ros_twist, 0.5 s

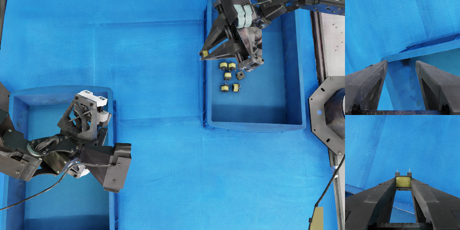R 106 -91 176, -26 70 -67, 95 29 -7, 13. L -49 120 172, 41 -35 -84, -82 27 -51, 30. Camera -163 9 802, 21 -4 -98, 0 -100 4

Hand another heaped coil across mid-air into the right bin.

right_twist: {linear: {x: 0.066, y: -0.062, z: -0.054}, angular: {x: -0.34, y: -0.10, z: -0.17}}
right_gripper: {position: 0.000}
left_twist: {linear: {x: -0.024, y: 0.046, z: -0.039}, angular: {x: 0.11, y: 0.29, z: 0.33}}
left_gripper: {position: 0.030}
